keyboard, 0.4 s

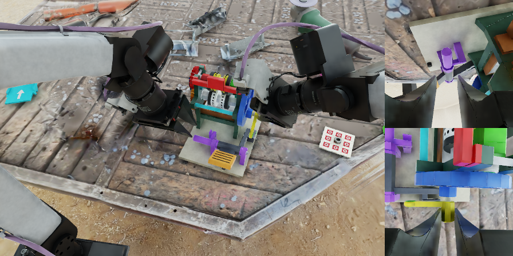R 118 458 395, -57 66 48, 33 -35 88, 16. L -47 467 373, 32 94 10, 38 -22 90, 27. Camera 558, -6 78 62, 100 8 0

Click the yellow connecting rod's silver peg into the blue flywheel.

R> a8 r1 w3 j1 x16 L> x1
